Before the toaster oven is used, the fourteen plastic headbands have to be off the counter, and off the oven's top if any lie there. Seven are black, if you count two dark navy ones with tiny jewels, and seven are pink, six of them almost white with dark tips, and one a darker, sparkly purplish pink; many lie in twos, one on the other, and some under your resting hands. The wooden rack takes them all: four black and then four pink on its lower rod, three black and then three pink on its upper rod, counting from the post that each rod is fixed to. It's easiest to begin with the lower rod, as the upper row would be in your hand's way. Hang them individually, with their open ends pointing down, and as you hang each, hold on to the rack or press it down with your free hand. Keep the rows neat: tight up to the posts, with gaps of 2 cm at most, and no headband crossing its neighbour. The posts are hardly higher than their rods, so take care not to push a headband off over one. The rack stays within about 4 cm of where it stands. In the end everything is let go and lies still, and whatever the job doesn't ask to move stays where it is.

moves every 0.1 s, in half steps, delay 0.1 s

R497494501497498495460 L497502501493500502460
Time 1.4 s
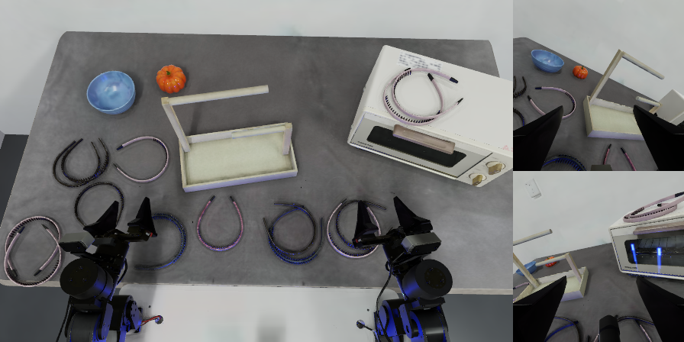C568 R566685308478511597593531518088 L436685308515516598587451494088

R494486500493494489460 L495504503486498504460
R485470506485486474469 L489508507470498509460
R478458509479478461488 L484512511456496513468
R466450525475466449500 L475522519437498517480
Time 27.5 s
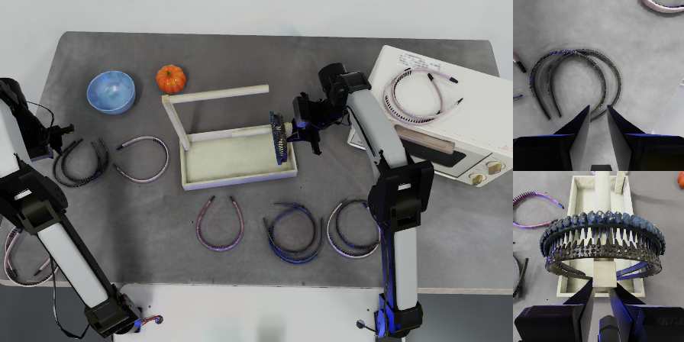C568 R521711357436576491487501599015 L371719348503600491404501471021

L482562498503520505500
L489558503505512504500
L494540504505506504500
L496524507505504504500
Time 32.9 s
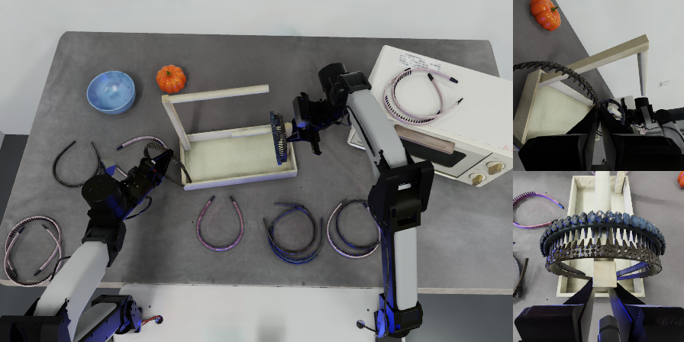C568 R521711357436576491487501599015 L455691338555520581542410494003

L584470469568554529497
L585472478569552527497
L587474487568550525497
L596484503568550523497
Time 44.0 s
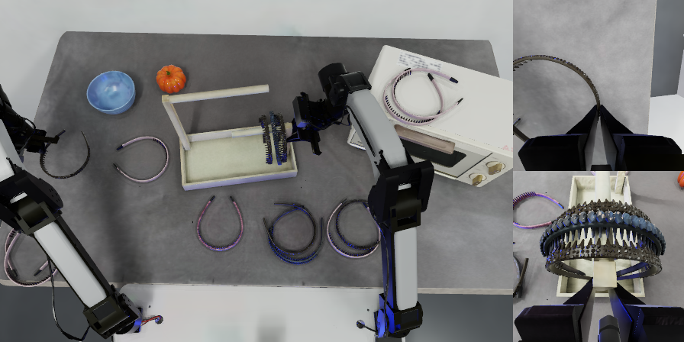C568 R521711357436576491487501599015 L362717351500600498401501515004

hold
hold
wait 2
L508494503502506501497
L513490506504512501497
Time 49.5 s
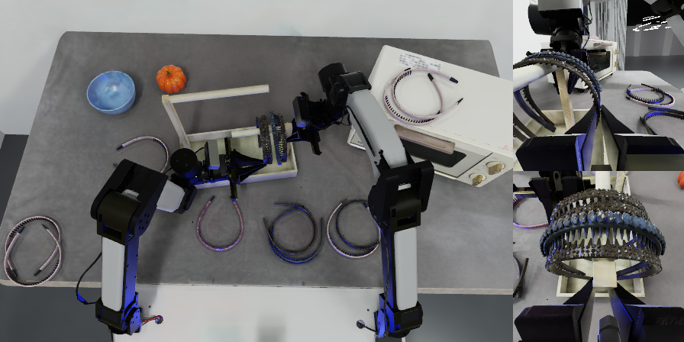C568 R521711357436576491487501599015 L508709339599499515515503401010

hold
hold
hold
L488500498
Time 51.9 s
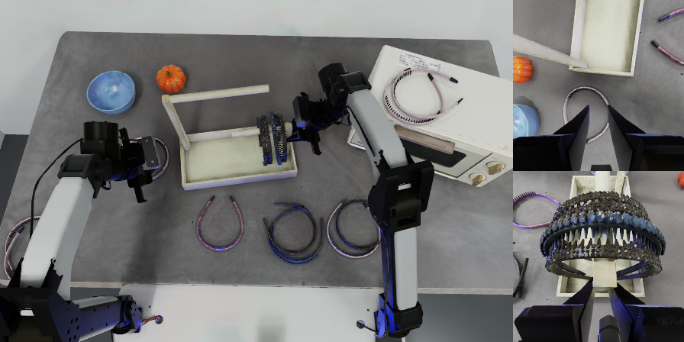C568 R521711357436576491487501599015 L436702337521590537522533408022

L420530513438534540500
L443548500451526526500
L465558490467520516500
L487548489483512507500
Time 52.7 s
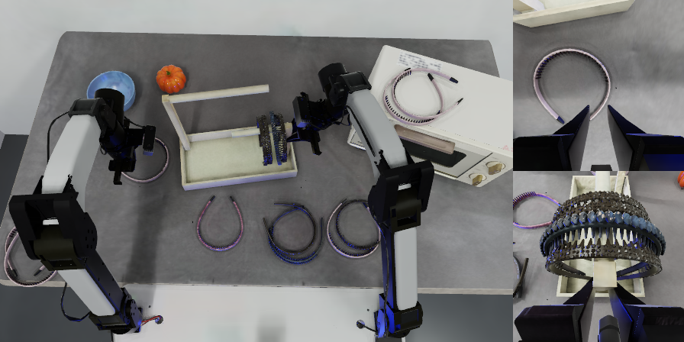C568 R521711357436576491487501599015 L422715341500600500499500400022

L501502496
L501502496
L501502496
L501500496
L501500496
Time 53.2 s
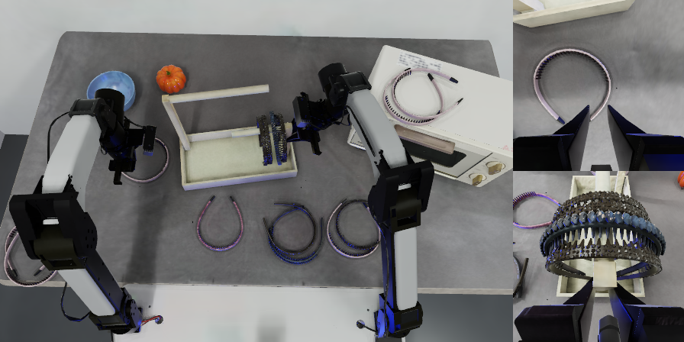C568 R521711357436576491487501599015 L422715341500600500498500400022

hold
hold
hold
L503508492
L503518486
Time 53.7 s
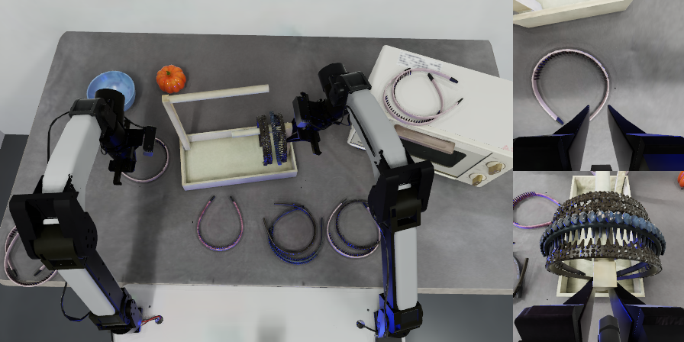C568 R521711357436576491487501599015 L422716340500600499498499400022

L503542480503502499500
L503560478
L504562489
L501552503
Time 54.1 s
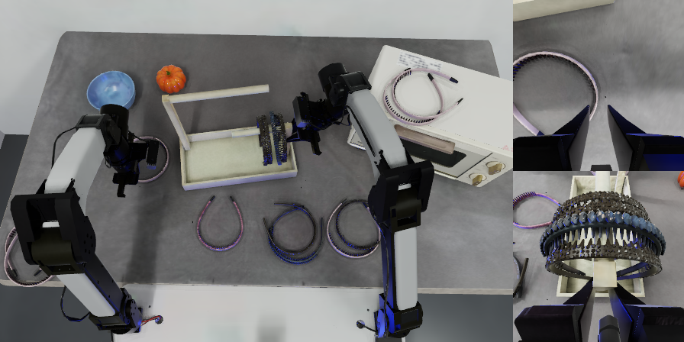C568 R521711357436576491487501599015 L422725335500600497497497400022

L501536509
L502526507
L501512504502502501478
L501504503500502500478
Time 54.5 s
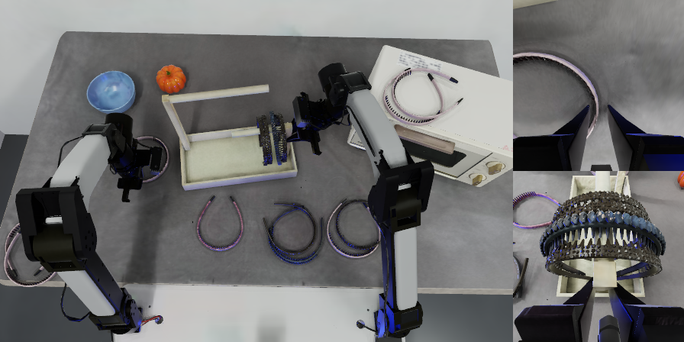C568 R521711357436576491487501599015 L422731335500600499497499400016

L502500501500502500490
hold
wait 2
L502492501
L500484500
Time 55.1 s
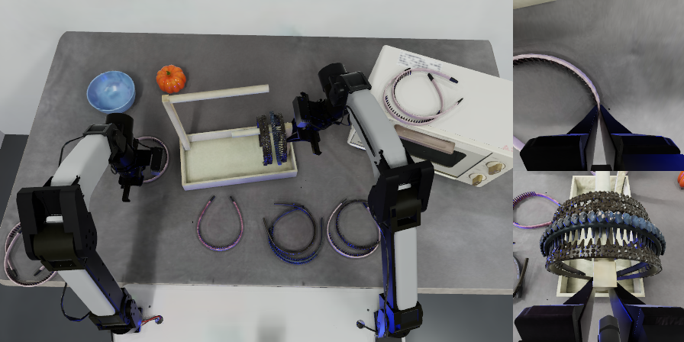C568 R521711357436576491487501599015 L423732335500600499496499400002

L500462500
L500444500
L500434500
L499436496
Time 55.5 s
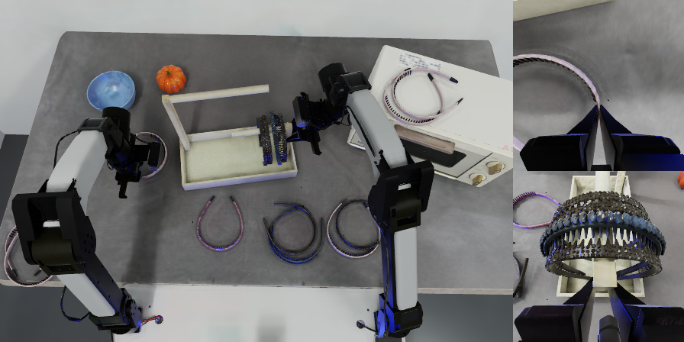C568 R521711357436576491487501599015 L423724336500600500496500400002

L500452494
L500468494
L501486496
L501492498
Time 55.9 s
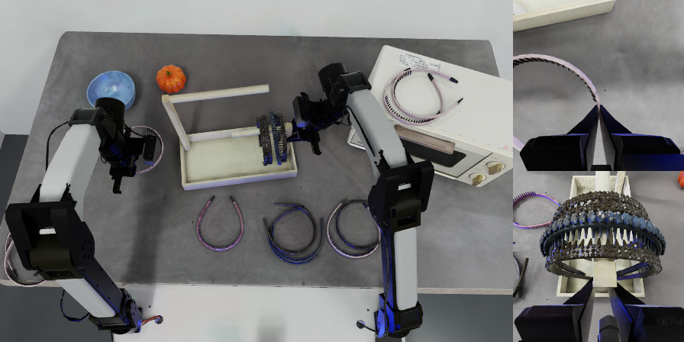C568 R521711357436576491487501599015 L423716336500600499496499400002

hold
hold
hold
hold
hold
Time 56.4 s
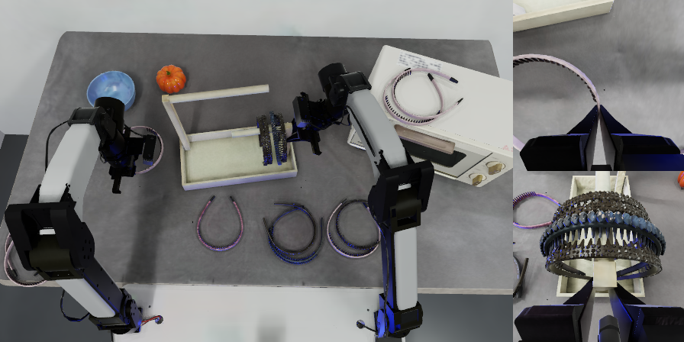C568 R521711357436576491487501599015 L423716335500600499496499400002

hold
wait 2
L508498496504496495499
L516496491506494489498
L539490479515486473499
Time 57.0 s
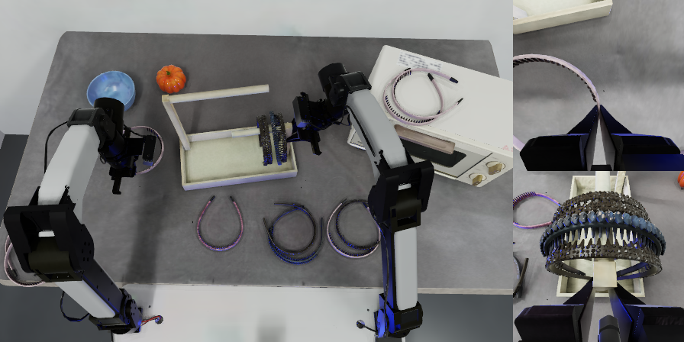C568 R521711357436576491487501599015 L424715335502600500496500400002

L556486470522482461499
L582476462529478444499
L599470461532476435499
L609466469532478429498
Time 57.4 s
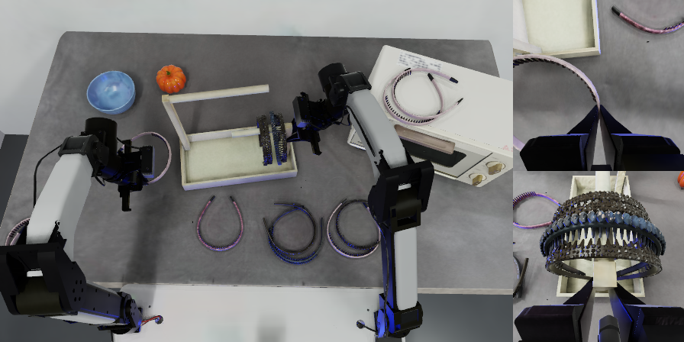C568 R521711357436576491487501599015 L435712326528595514509512401002

L613464479532482430499
L614460492527488431499
L614454500525494430499
L605452514522498434499
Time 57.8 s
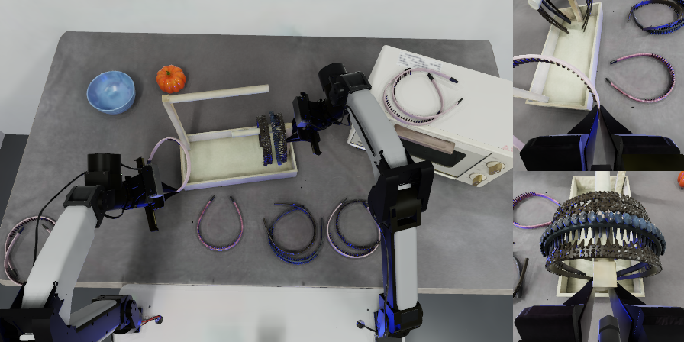C568 R521711357436576491487501599015 L456707320562571533526521406002

L595450523518502439499
L580450531516504446499
L568454529514506452499
L559458526514506458499
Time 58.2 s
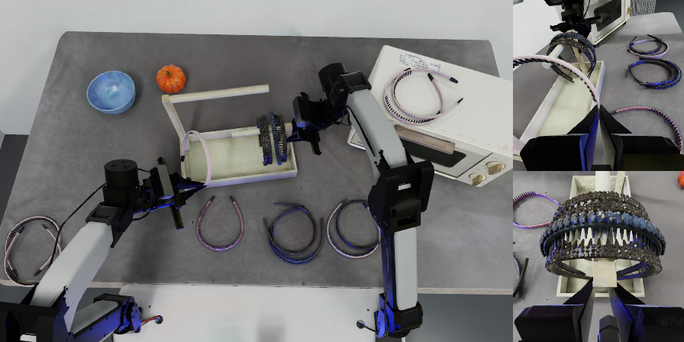C568 R521711357436576491487501599015 L473701323584541537531519407002

L553460524513506460499
L556468534506510462499
L564474542500512462499
L576498551491518463499
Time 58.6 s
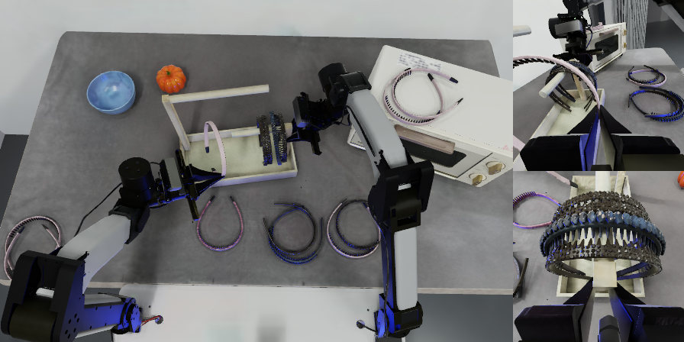C568 R521711357436576491487501599015 L484697328593519532529514405002

L585520556484522465499
L577540542482520473499
L563544525484516478499
L542532512492510485499
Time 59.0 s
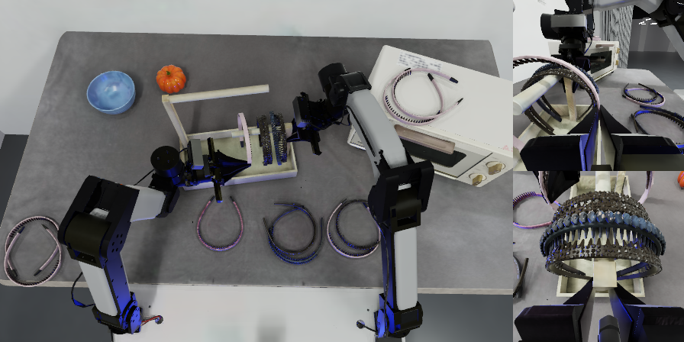C568 R521711357436576491487501599015 L498703336598505519519499402002

L528520505497504491499
L513504504
L503500503
hold
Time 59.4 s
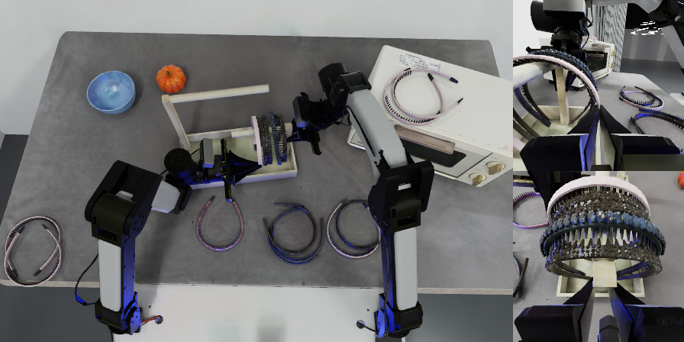C568 R521711357436576491487501599015 L505708338599499512512494401002

hold
hold
hold
hold
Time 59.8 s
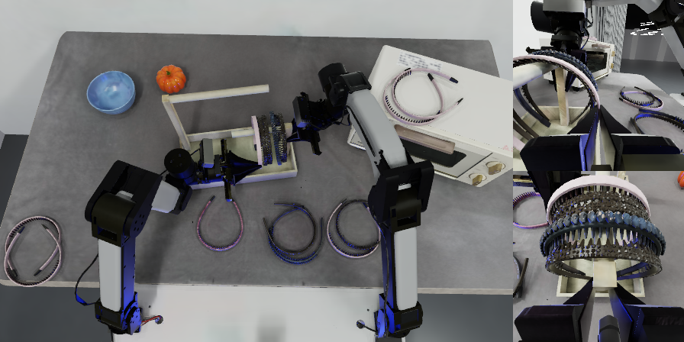C568 R521711357436576491487501599015 L505708337599499512512494401002

hold
hold
hold
hold
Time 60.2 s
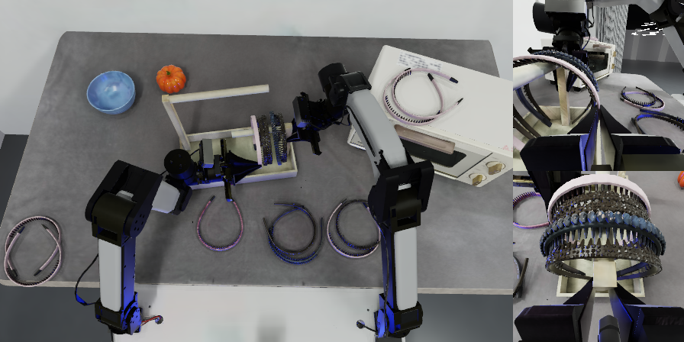C568 R521711357436576491487501599015 L505708338599499513513494401002

L500500500500500500514
L500500500500500500514
L500500500500500500510
hold
hold
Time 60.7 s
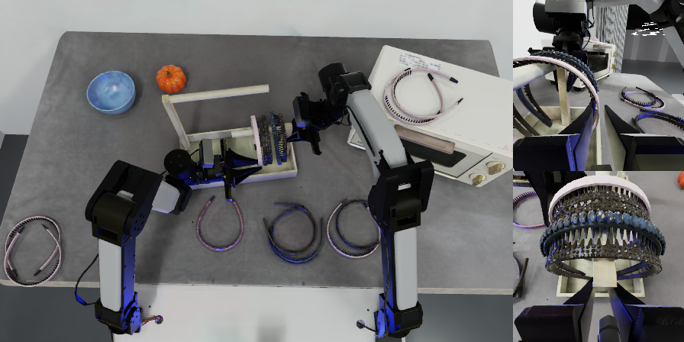C568 R521711357436576491487501599015 L505708338599499513513494401014

hold
L490500499
L481500500
L463500496
L450498492
L423494496488494504500
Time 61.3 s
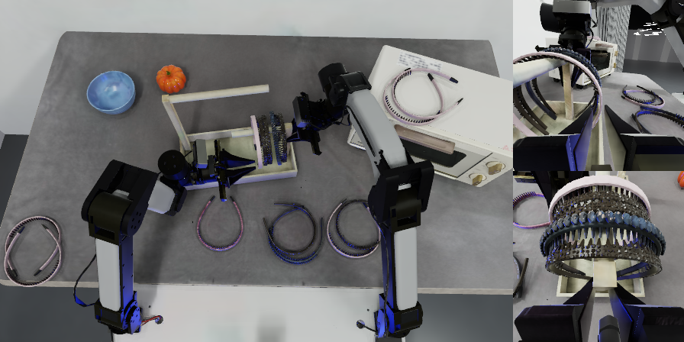C568 R521711357436576491487501599015 L499709338599499515515493401014

L403490501478486509500
L394494496465480509500
L392504487454476510500
L399510473449474508513
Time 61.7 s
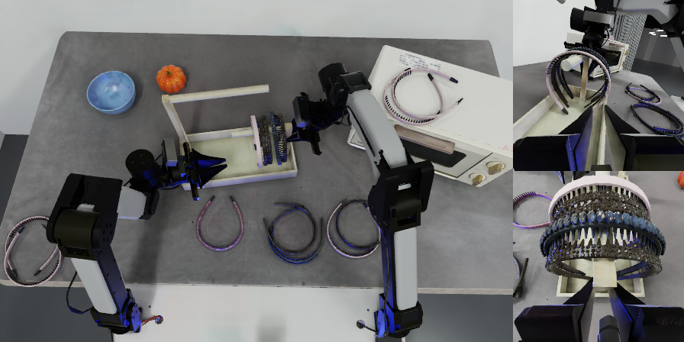C568 R521711357436576491487501599015 L480707338596507527527479406014

L399512466449472506513
L403518461450468504507
L405518462451466503500
L406518465451462503500
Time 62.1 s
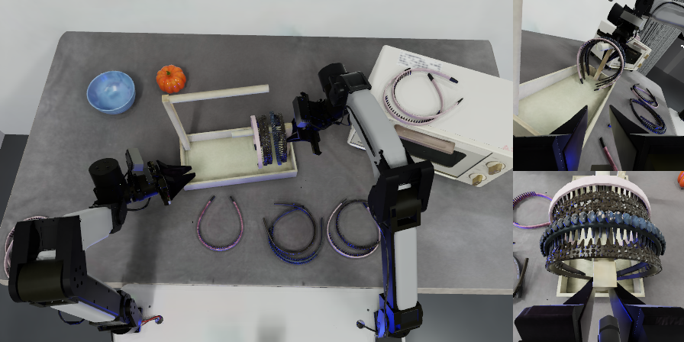C568 R521711357436576491487501599015 L463708333589519540545455422026

L406516465453462503500
L405512462452460505500
L404508459454460506500
L402504453452458505500
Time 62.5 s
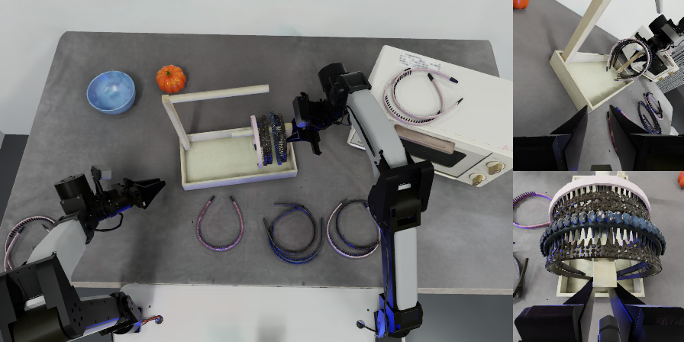C568 R521711357436576491487501599015 L441711327574538556565436459026

L400504446450456504500
L398500441446456505500
L395498435446456505500
L396498432446460503500
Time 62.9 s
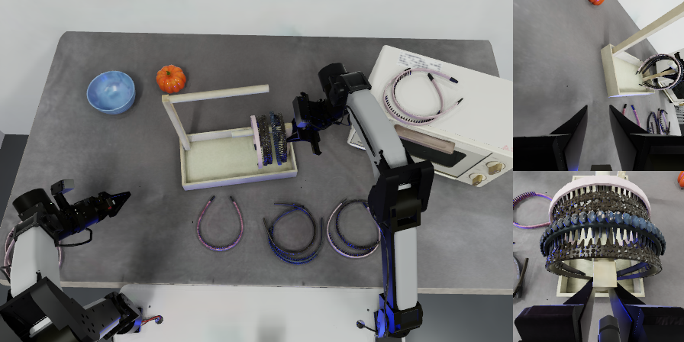C568 R521711357436576491487501599015 L423711319556557560573431497026

L397498430447462501500
L398494426448466499500
L399490424448466499500
L401486423449468500500
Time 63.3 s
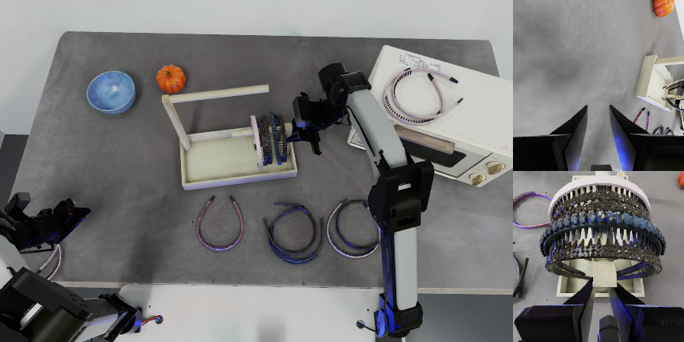C568 R521711357436576491487501599015 L398710305537579548568441545026

L402484421449468500500
L402482421449468500500
L402484421449468500500
L402486421451468503500
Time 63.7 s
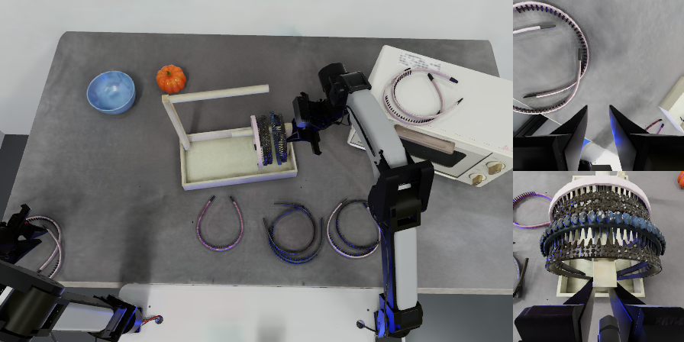C568 R521711357436576491487501599015 L380708293528591530557459571026

L405490418451468503500
L424496426457472503500
L442504432464476501500
L472518457477484501500
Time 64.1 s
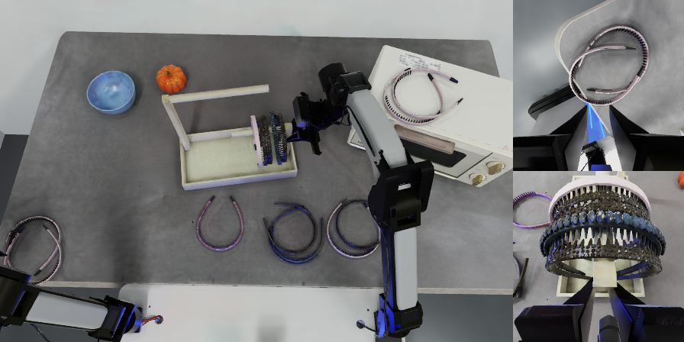C568 R521711357436576491487501599015 L359707277521598504540487591026

L492532474487490500500
L504532493
L505530497
L504514499
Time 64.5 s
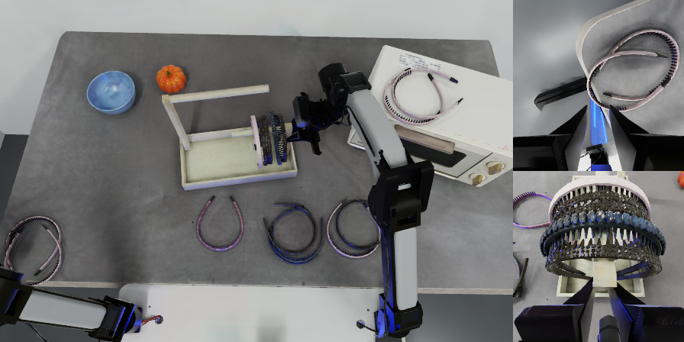C568 R521711357436576491487501599015 L357713273521598498535495594026

L500502500
L499496502
L502494501
L502494501
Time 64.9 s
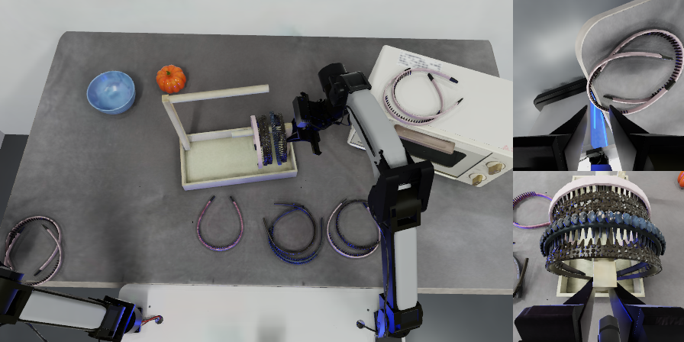C568 R521711357436576491487501599015 L357715273521598498535495594026

L502494501
L502496501
L502496501
hold
hold
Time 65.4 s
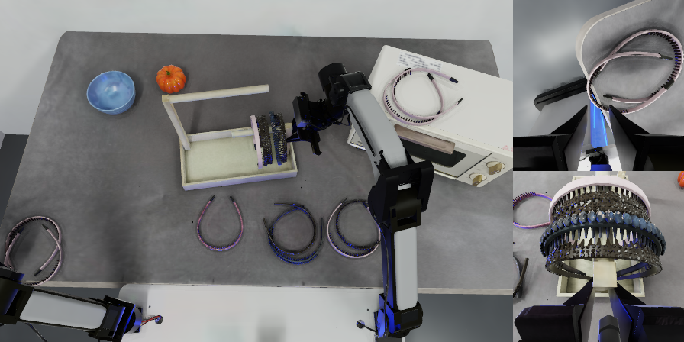C568 R521711357436576491487501599015 L357714273521598498535495594026

hold
hold
L499510496502502501500
L497520491
L496546482503506503500
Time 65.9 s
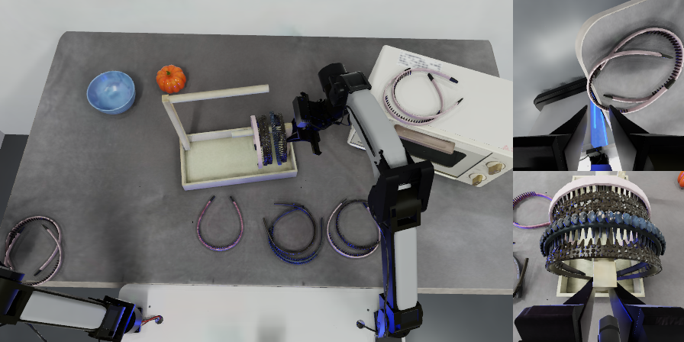C568 R521711357436576491487501599015 L357715272521598498535495594026

L495566477504506506500
L497568484503506505500
L497560495503504505500
L498542499
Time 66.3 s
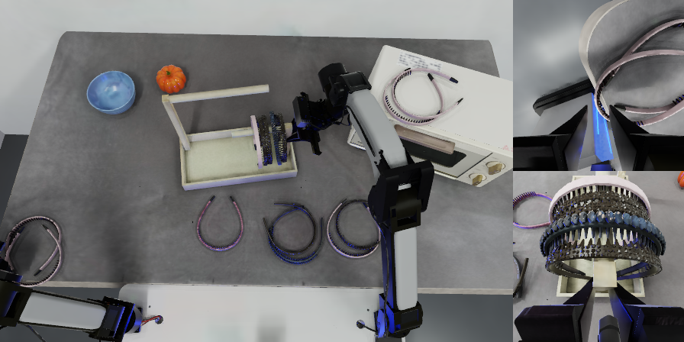C568 R521711357436576491487501599015 L358726269520598499537494593026

L500530500
L497516501501502503473
L498508499499502502473
L497504501499502502487
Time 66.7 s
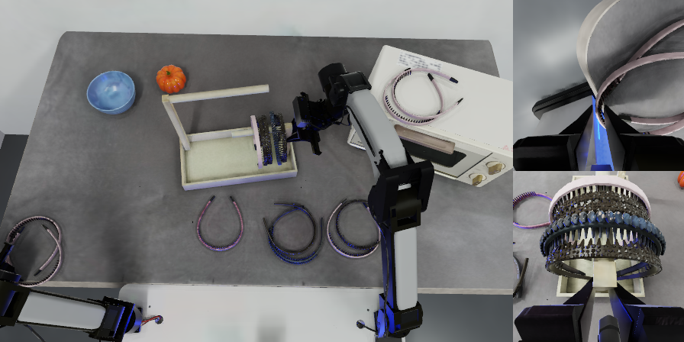C568 R521711357436576491487501599015 L359730269519598499537494593013

L498504499500500500495
L498504499500500500495
L498504499500500500495
L498494499
L500486500
L500464500
L503444499
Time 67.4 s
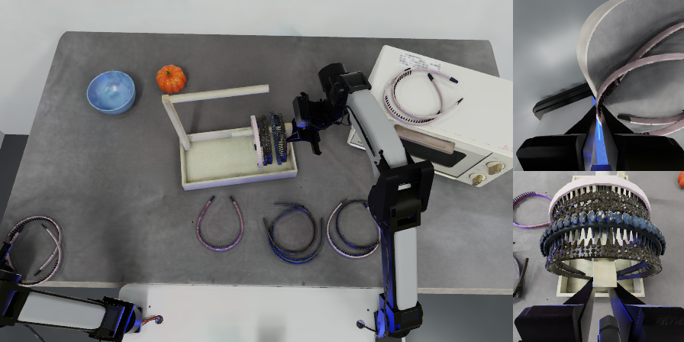C568 R521711357436576491487501599015 L358729269518598499537494593005

L503434499
L505434497
L508450496
L508466496
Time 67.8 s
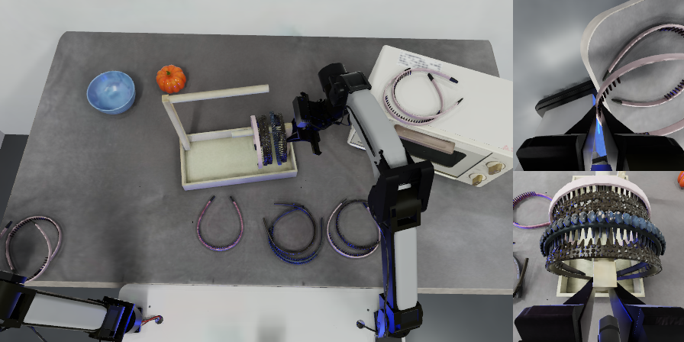C568 R521711357436576491487501599015 L357718269517598499537494593005

L507484498
L504492499
L503496499
hold
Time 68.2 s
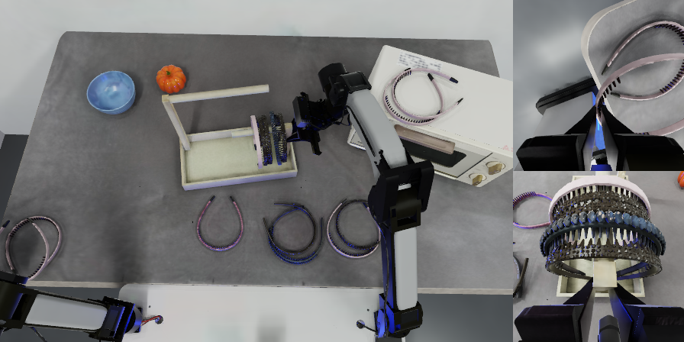C568 R521711357436576491487501599015 L358715269519598499537494593005

hold
hold
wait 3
L506496508503506503495
L512492515506512506495
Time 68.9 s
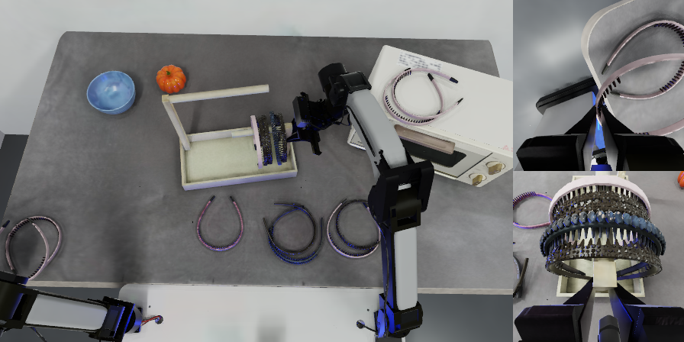C568 R521711357436576491487501599015 L358715269518598499538494592005

L526484536516524516495
L538480551524536523495
L554476566532550532495
L562476573536558537495
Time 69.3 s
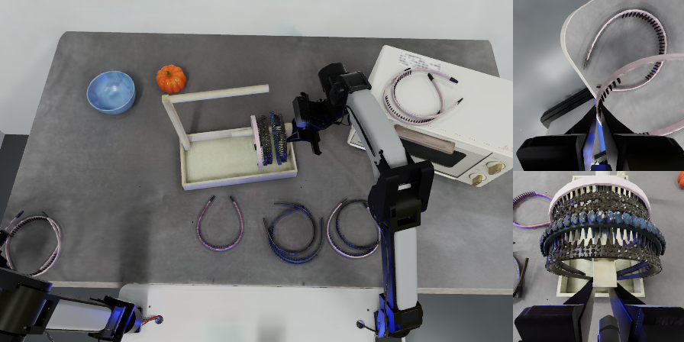C568 R521711357436576491487501599015 L364712273511599504550491586005

L566476579539562542495
L564474578540564543495
L565472577540564543495
L567470577540564543495
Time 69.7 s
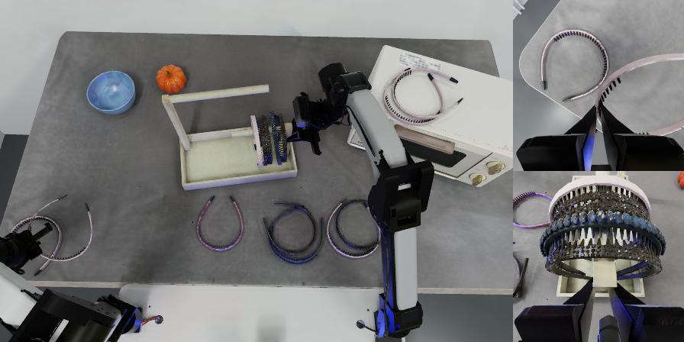C568 R521711357436576491487501599015 L379707287490595529584493554005

L567466577540562543495
L570466576543562542495
L571464572543562542495
L571462570543564542495
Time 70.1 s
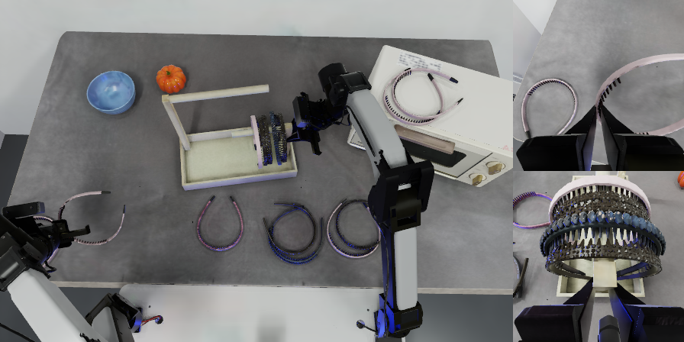C568 R521711357436576491487501599015 L393702299483581556598509516005

L574460569545562542495
L576458568547562543495
L578454564547562543495
L581452561547562543495
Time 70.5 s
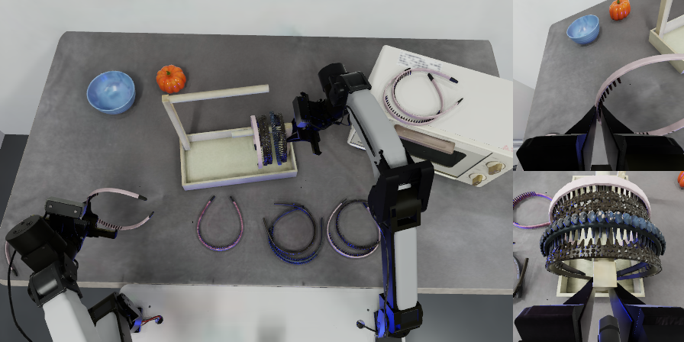C568 R521711357436576491487501599015 L408697311493560579592534483005

L586450558549562544495
L589450555549560544495
L593446550551560544495
L596448547551558542495
